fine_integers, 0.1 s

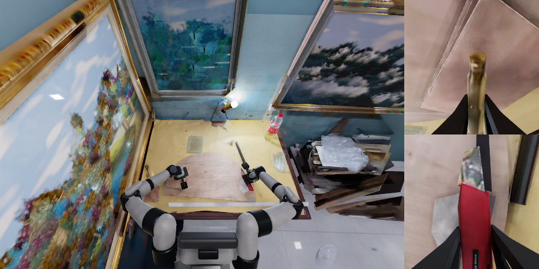R 426 -322 64, 19 7 -98, 34 -94 0, 31. L 462 171 63, 21 15 -97, -36 93 7, 15. Camera -57 30 1223, 62 -2 -79, -1 -100 2
42644,-32235,6446,-30467,-5396,-3077,3051,46152,17071,6266,-5250,28551,1613,1502

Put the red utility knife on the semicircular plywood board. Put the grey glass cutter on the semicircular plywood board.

43144,-29633,6542,-30106,-6399,-3063,0,46097,14423,6653,-4763,28532,1491,0
